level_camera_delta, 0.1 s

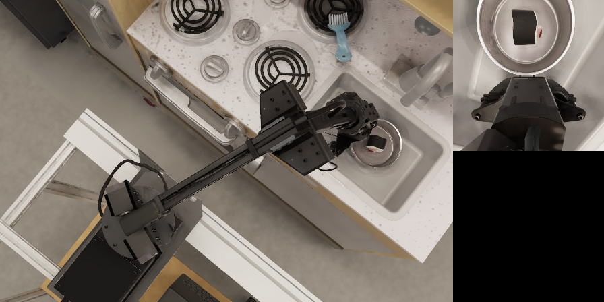R 217 892 183, -1 100 0, -31 0 -95, 45. Camera 842, 0 99 17, 100 0 0

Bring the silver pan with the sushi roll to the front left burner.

R501499501501500499501
